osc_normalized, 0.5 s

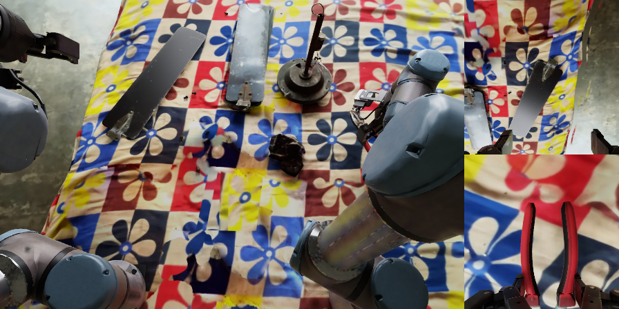R 428 -391 64, 1 0 -100, -42 91 0, 57. L 371 359 426, 50 -2 -87, 3 100 -1, 88. Camera -49 33 873, 45 -2 -89, 1 -100 2

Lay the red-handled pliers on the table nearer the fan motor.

[0.059, -0.005, -0.169, 0.000, 0.000, 0.000, 0.61, 0.000, 0.000, 0.000, 0.000, 0.000, 0.000, -1.00]
